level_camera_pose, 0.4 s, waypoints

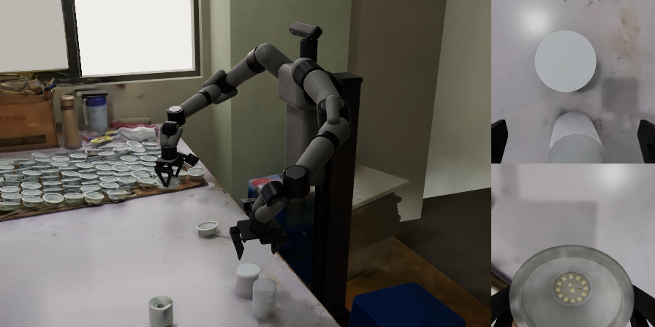R -278 759 1900, -1 100 0, -28 -1 -96, 74. L 28 705 1265, -8 95 29, 95 -1 30, 89. Camera 849, 0 34 94, 100 0 0
R431690725499600500472499404074 L507676566492595529595499530089

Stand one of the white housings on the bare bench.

R441690686500600500506500400069
